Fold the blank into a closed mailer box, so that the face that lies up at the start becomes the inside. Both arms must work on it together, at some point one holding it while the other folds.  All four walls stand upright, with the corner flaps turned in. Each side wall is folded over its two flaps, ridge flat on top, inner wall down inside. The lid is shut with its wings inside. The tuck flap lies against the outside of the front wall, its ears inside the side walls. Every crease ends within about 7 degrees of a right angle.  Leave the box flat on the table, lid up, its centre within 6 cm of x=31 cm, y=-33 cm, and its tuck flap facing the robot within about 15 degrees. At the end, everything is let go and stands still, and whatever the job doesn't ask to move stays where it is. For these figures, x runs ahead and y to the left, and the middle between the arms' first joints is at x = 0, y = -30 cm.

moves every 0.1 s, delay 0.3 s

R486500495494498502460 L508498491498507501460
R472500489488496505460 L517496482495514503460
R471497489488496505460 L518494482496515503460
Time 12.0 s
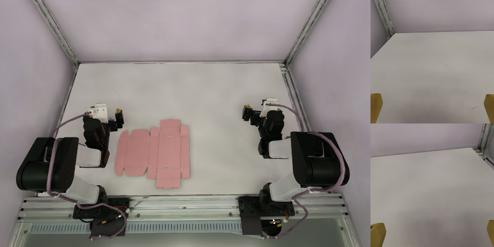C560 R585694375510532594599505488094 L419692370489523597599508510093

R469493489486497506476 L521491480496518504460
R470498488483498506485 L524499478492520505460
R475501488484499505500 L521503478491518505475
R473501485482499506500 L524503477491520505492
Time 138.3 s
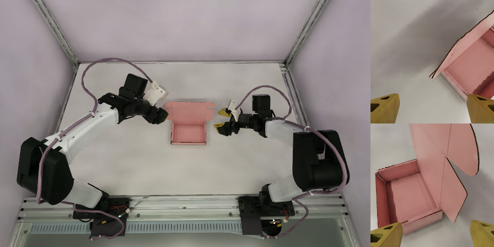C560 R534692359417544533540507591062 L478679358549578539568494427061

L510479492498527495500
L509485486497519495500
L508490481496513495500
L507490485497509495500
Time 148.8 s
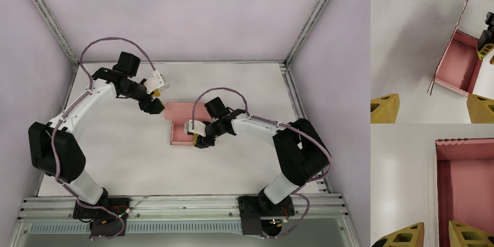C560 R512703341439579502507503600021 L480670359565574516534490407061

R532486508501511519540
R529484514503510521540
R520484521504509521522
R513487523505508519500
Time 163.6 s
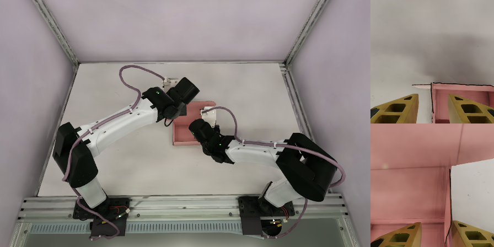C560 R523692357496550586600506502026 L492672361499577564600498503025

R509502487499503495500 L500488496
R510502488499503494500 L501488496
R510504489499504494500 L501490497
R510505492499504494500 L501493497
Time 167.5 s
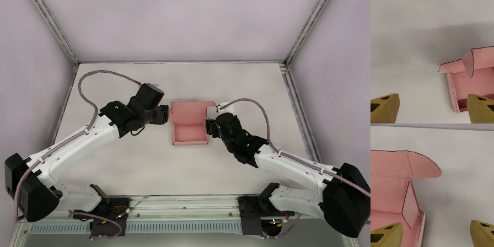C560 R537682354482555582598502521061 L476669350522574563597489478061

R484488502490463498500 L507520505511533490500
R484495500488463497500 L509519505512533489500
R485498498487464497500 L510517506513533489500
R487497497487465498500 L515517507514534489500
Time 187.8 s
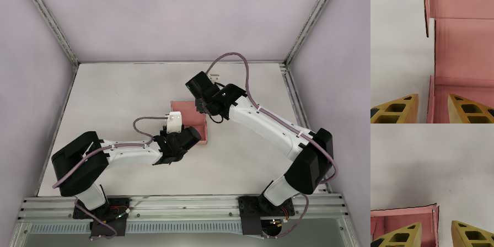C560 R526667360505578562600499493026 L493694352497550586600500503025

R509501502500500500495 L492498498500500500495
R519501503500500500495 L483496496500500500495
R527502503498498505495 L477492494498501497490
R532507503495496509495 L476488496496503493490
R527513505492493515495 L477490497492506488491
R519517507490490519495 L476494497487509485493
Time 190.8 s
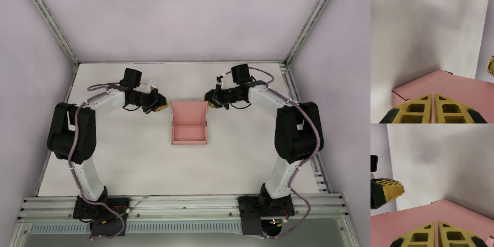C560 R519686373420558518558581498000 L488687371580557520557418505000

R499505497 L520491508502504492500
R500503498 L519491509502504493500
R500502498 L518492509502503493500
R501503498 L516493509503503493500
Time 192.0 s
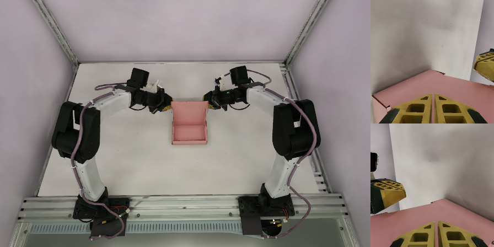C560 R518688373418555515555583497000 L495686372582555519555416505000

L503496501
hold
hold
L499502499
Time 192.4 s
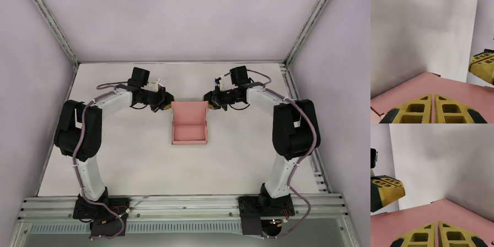C560 R518688373418555515555583498000 L496684373584551518551414502000

hold
hold
hold
hold
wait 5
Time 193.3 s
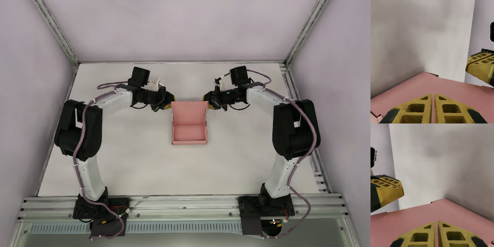C560 R518689373418555515556583497000 L497684373585550517551414502000

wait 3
R501498494 L498499491
R503496486 L497497483
R503495480 L497495477
R502491476 L499486475
R501483476504501501500 L502480477505500499500
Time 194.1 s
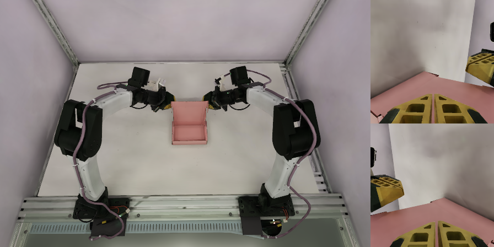C560 R518690372418556514556583496000 L496686371584551516551414504000

R499480476505501501500 L503481476506500499500
R499484475506501501500 L502488474505499500500
R497488475506501501500 L501493473505499500500
R496494475506501501500 L501497474505499500500
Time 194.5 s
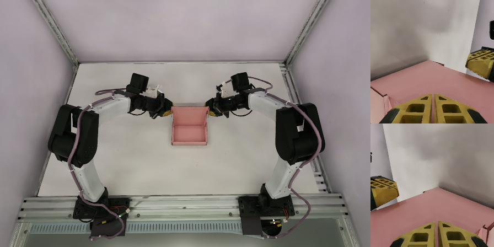C560 R520691364419557512557582493000 L495685364584552515551414506000

R496497477506501501500 L501499477505499500500
R497500481507502501500 L502502480506498500500
R497502483508502501500 L502505482506498500500
R497504487508502502500 L501507485506498499500
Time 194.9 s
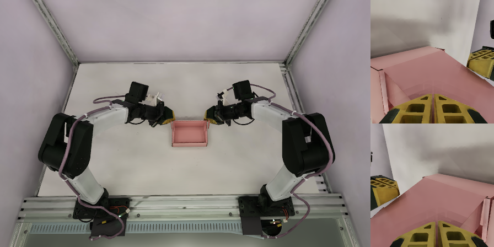C560 R520692354419557511557582492000 L496686354584552514551414506000

R496505490508501502500 L501507489506498499500
R496505495509501502500 L501507493507498499500
R496505497509501502500 L502506495507499499500
R496500501509501502500 L503501499507499499500
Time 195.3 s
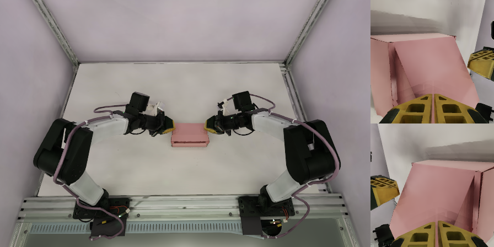C560 R521697346419557510557582491000 L496692346584552514552415507000

R496500503508501501500 L502502501507499499500
R496501504508501501500 L502504501506499500500
R496504502506501501500 L501508499505499500500
R497506501505501501500 L501509500503499501500
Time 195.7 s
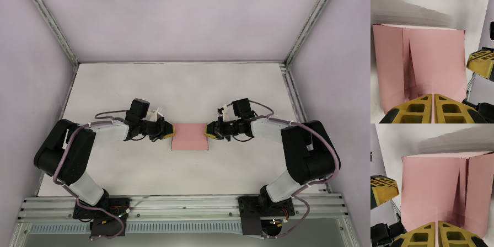C560 R521701344418557511556582492000 L496696344584552515551414506000

R497507502504501500500 L501511500503499501500
R497507502504501500500 L501512501
R497507502504501500500 L500513500
R497507502504501500500 L500512500
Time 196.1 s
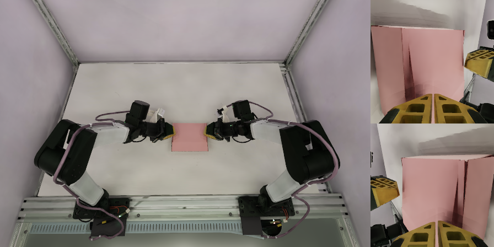C560 R520703344418556513556583494000 L496697343585550516550414503000

R497505502503501500500 L500509500
R498504501 L500506500
R499505500 L500505500
R499504499 L499506499
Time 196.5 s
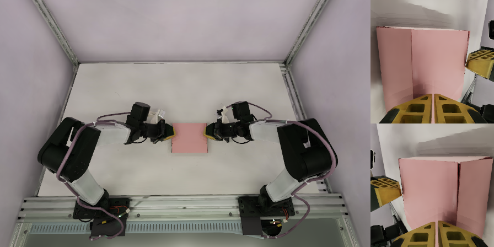C560 R520704344418555514555583496000 L496699343585550516550414503000

R499504499 L499506499
R499505499 L499506499
R499504499 L499505499
R499504499 L499505499
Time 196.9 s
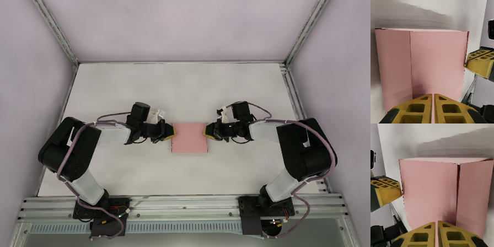C560 R520704344417555514555584496000 L496699344585550517550414502000

R500504499 L499505499
R500504499 L499505499
R500505499 L499505498
R500504499 L499505498
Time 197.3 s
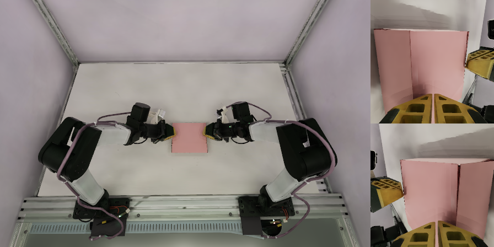C560 R520704345417554515554584496000 L496699344585549518550413501000

R500504498 L499505498
R500504498 L499505498
R500504498 L499505498
R500495498 L499496498
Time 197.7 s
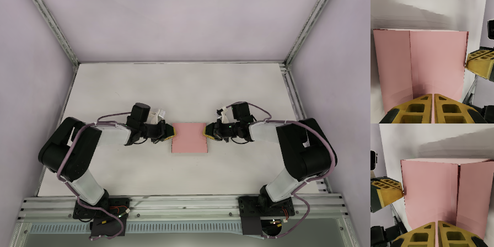C560 R519704345417554515554584497000 L496699344585549518550413500000

R500486498 L499489498
R500482498 L499486498
R500479499 L499484498
R498478493503502495500 L500486497498500506500
R496475489507504491500 L503487495499500511500
R493476484511506485500 L505487494500501515500
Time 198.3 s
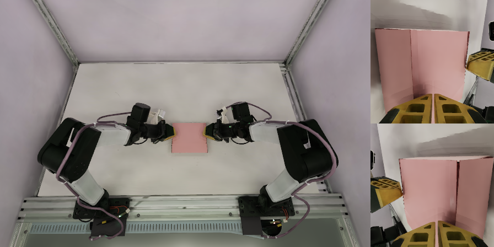C560 R520704343419556514556583495000 L496700343584551518552414502000

R494485480511508481500 L505488492501502517500
R495497481509511477500 L502488494502501518500
R497503485509514476500 L500489494502501518500
R498504489510515475500 L498491496502501513500
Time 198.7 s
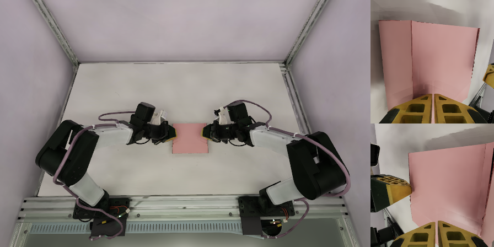C560 R516698338425563521565576504000 L498701341576562517563422504000

R499503493512517475500 L497493498502501508500
R504498501510515482500 L496492500501501504500
R503491507511515485500 L497493500
R500487510512514487500 L497495500
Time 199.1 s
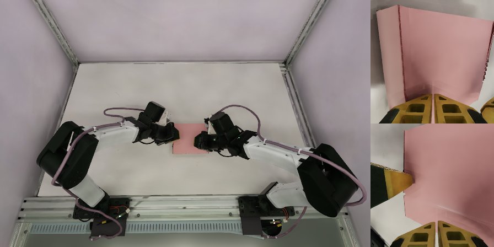C560 R511701330441575528579561506000 L500702339568572516572431503000

R495486507512512487500 L497496500
R497489506509509490500 L497496500
R502490508507510491500 L497497499
R502490508507510492500 L497498500
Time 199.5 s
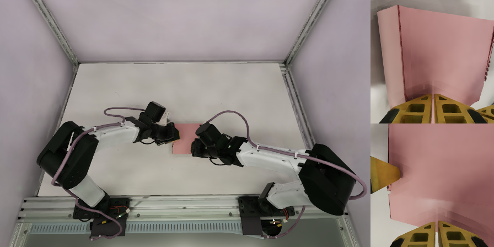C560 R509703327458581540590544505000 L500702339567572517573432503000

R498489505507508492500 L497499500
R496489503507507492500 L497500500
R497488504507508492500 L497501500
R499488505507508493500 L497502500
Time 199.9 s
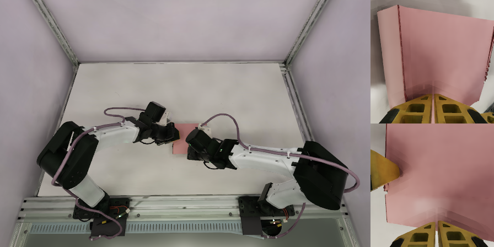C560 R509704327467583545593536502000 L500702339567572517573432503000

R501488507506507495500 L497502500
R504488508505506497500 L497502500
R504488508504505498500 L497501499
R502487507503504499500 L497501500
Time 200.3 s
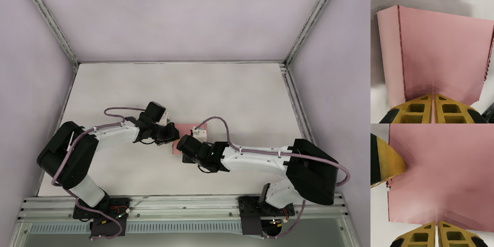C560 R507704325474583549596529501000 L500702339567572517573432503000

R501487507503503500500 L497501500
R500489505503502500500 L497501499
R501493503 L497501500
R502495501 L497501500
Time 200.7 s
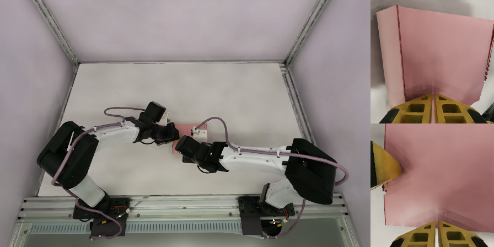C560 R508703327478582552596527498000 L500702339567572517573432501000

R500496501 L497501500
R499496500 L498501499
R498496500
R498496500
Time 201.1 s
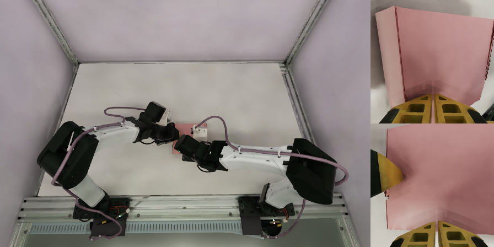C560 R508702327480582553597526497000 L500702339567572517573432500000

R498496500
R498497500
R499498500
hold
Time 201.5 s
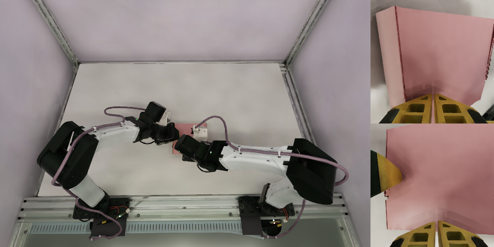C560 R508701327479582554596526497000 L499702339567573516574433500000

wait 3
R499503499
R499506498499500500500
R500509498
R500511497498500500500
R501514497
R501515497
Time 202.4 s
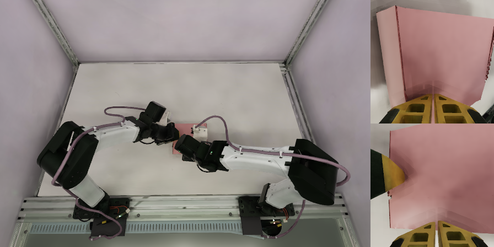C560 R508701327479582554596527498000 L499702339566573516574433500000

R501517497501500500500
R501520497504501500500
R503522497506502499500
R503521501508503499500
R504521504509504499500
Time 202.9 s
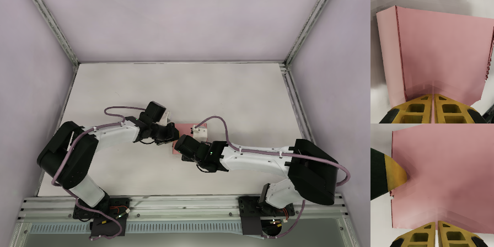C560 R507702326477581555596528499000 L499702339566573516574433500000

R504521506510505499500
R505520506510505499500
R504518507510505499500
R505517508510505499500
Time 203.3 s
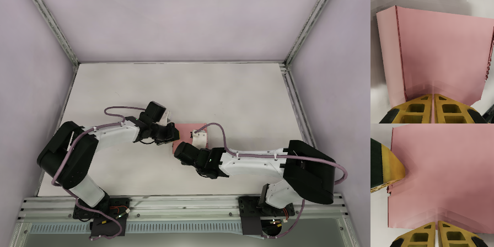C560 R507705326478576561596528500000 L499702339566573516574433500000

R505517508511505499500
R506517508511505499500
R506516508511505499500
R507514510510505499500
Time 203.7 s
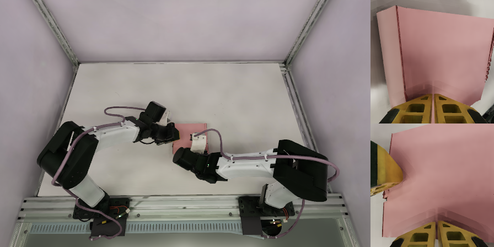C560 R506707328479570568596529499000 L499702339566573516574433501000

R507513510509504499500
R508513510508504498500
R508513510508503497500
R508513510508503497500
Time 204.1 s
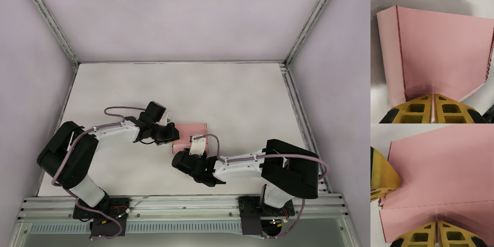C560 R506708330481563575595530499000 L499702339566573516574433501000

R500500500500500500500
R500500500500500500500
hold
R502502501
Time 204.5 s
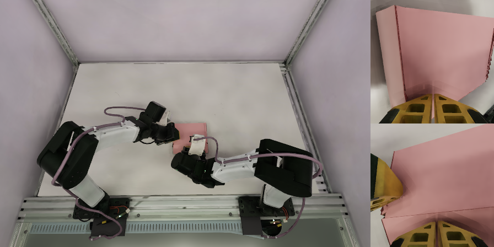C560 R505708332482558579595531499000 L499702339566573517574433501000

R502503501
R503497496 L500492499
R505491491 L500484499
R509491488495502505500 L500481499
R513495488491505510500 L501477501
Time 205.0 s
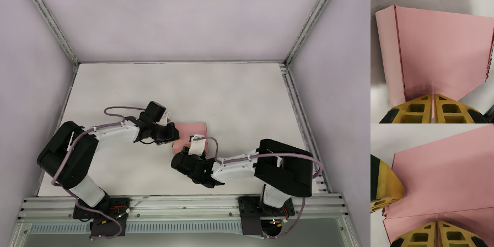C560 R505708332482558580595531499000 L499702339566573517574433501000

R518503489487507514500 L502477494503493496500
R521512486483507514500 L503477489504486493500
R524519484480506514500 L504478484505480491500
R524520485479506514500 L508479485506477489500
